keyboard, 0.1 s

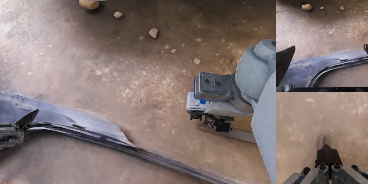R 160 750 254, -13 99 6, 8 -5 100, 0. L -219 540 230, 36 59 72, 89 0 -45, 101. Camera 765, 0 91 41, 100 0 0

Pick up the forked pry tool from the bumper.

R> r5 s1 e2 z19
